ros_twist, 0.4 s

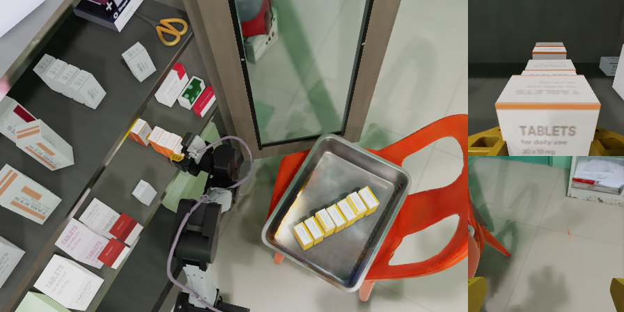R 279 -503 320, 84 1 -55, 2 -100 1, 94. L 411 409 176, 25 97 -2, 97 -25 -1, 40. Camera -3 -1 1289, 35 20 -92, 23 -96 -12

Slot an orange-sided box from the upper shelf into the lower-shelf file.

right_twist: {linear: {x: 0.000, y: 0.000, z: 0.000}, angular: {x: 0.00, y: 0.00, z: 0.00}}
right_gripper: {position: 0.094}
left_twist: {linear: {x: 0.010, y: 0.051, z: -0.006}, angular: {x: 0.00, y: -0.02, z: 0.03}}
left_gripper: {position: 0.034}
